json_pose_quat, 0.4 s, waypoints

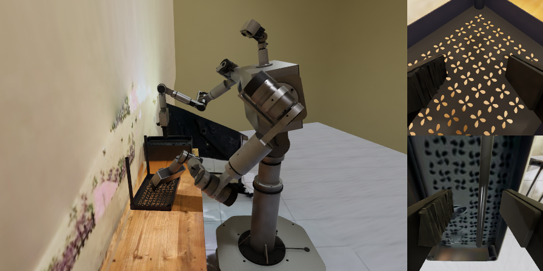R 572 -468 138, -5 1 -100, 1 -100 -1, 55. L 554 -47 20, 43 -49 -76, -75 -66 0, 72. Base. Head 0 57. Camera 362 1035 677, -2 -94 -34, -100 2 0
{"right": {"position": [0.572, -0.468, 0.138], "rotation": [0.006, -1.000, -0.005, 0.023], "gripper": 0.055}, "left": {"position": [0.554, -0.047, 0.020], "rotation": [0.143, 0.856, -0.384, 0.316], "gripper": 0.072}, "base": [0.000, 0.000, 0.000], "head": [0.000, 0.995]}

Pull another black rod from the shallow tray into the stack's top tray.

{"right": {"position": [0.573, -0.454, 0.149], "rotation": [0.020, -0.993, -0.035, -0.113]}, "left": {"position": [0.554, -0.049, 0.022], "rotation": [0.139, 0.858, -0.384, 0.310]}, "head": [0.000, 0.994]}
